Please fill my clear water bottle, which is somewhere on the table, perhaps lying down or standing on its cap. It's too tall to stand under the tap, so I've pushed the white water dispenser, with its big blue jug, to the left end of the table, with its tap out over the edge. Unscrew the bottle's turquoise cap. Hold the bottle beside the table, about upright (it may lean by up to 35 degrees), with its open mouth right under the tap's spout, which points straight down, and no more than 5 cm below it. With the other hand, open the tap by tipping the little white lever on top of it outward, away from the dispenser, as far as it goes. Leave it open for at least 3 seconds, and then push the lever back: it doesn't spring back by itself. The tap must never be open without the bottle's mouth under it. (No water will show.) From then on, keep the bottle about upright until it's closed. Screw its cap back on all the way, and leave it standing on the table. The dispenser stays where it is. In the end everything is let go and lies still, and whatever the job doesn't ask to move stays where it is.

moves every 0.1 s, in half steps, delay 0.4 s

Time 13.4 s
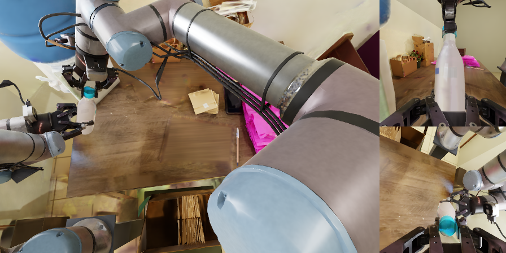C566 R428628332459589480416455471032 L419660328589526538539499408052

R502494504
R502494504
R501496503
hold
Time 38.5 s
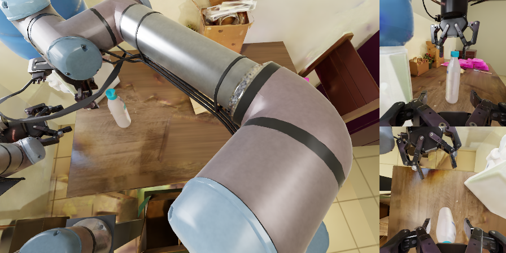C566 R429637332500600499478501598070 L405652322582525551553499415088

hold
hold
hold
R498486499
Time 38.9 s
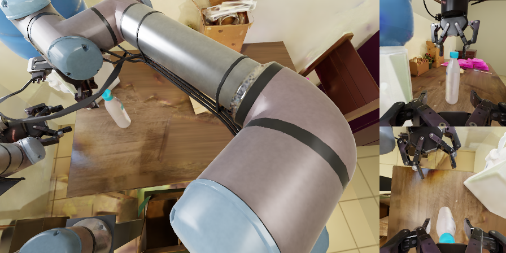C566 R429637333500600500478500598070 L405652322582525551553499415088

R498472499
R498436499
R497404501
R498384499
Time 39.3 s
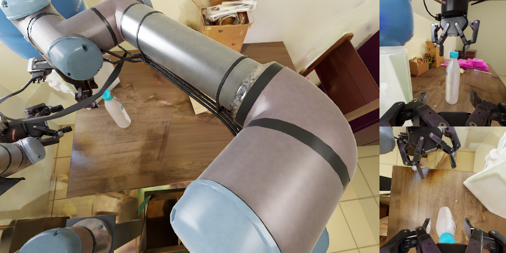C566 R429637333500600500478500598070 L405652322582525551553499415088

R498376499
R500402500
R500432500
R500460500
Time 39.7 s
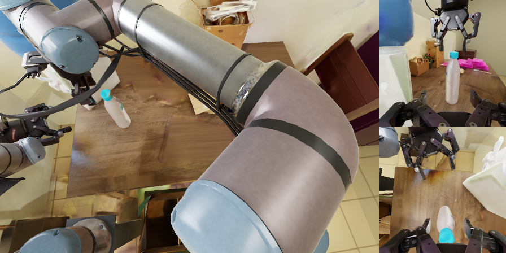C566 R429631333500600500478500598070 L405652322582525551553499415088

R498478499
R498490499
R498494499
hold
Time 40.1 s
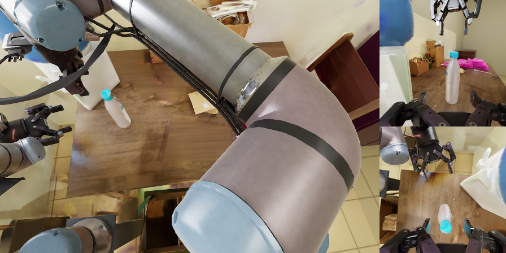C566 R429618333500600500478500598070 L405652322582525551553499415088

hold
R500504500
R500506500
R500506500
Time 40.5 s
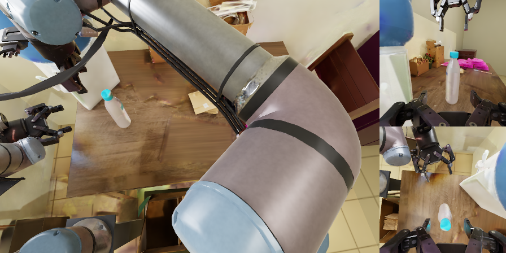C566 R429616333500600500478500598070 L405652322582525551553499415088

R500506500
R501504498
hold
hold
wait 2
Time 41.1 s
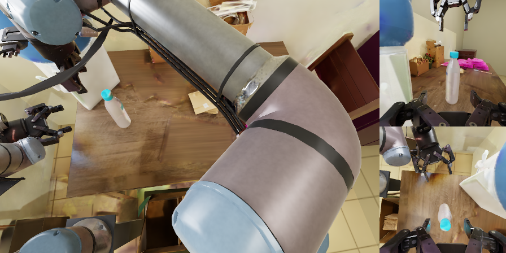C566 R429617333500600500478500598070 L405652322582525551553499415088

hold
hold
hold
hold
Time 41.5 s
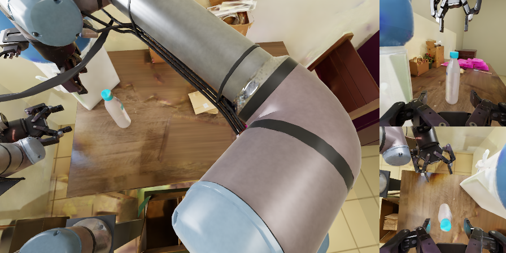C566 R429617333500600500478500598070 L405652322582525551553499415088

hold
hold
hold
hold
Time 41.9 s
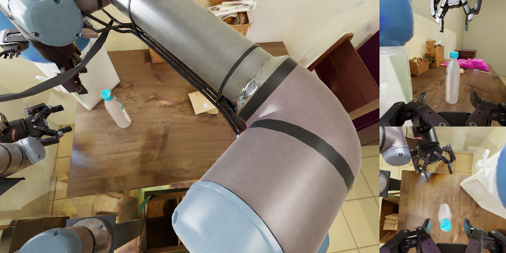C566 R429617333500600500478500598070 L405652322582525551553499415088

hold
hold
hold
hold
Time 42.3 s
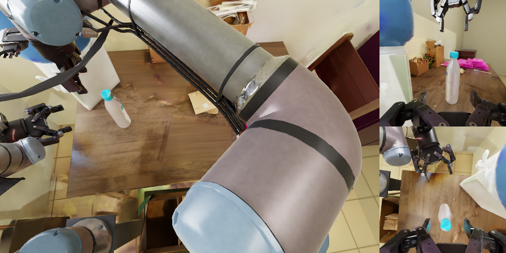C566 R429617333500600500478500598070 L405652322582525551553499415088

done
